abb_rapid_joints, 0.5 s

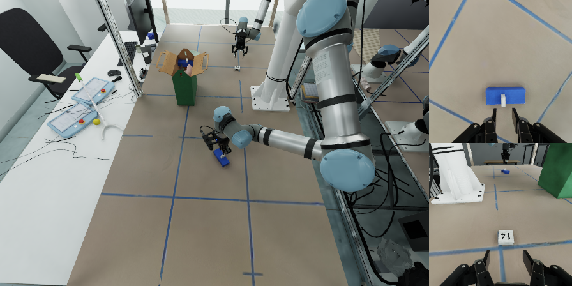R joints 17 -111 88 27 101 5, 208 -441 67, 9 76 -64, 99 -11 0, 66. L joints -50 -75 -113 -116 -127 -82, 349 556 106, -4 -3 -100, 50 -86 0, 33. Camera 388 1115 996, 1 -56 -83, -100 -3 1
T_ROB_R: MoveAbsJ [17.2,-111.0,88.1,27.1,101.4,4.8], vmax, fine, tool0;
T_ROB_R: g_MoveTo 66.3;
T_ROB_L: MoveAbsJ [-50.2,-75.5,-112.6,-116.3,-127.1,-81.8], vmax, fine, tool0;
T_ROB_L: g_MoveTo 33.2;

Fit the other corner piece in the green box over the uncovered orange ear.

T_ROB_R: g_MoveTo 65.3;
T_ROB_L: MoveAbsJ [-46.8,-76.8,-107.7,-121.6,-125.4,-85.4], vmax, fine, tool0;
T_ROB_L: g_MoveTo 33.4;
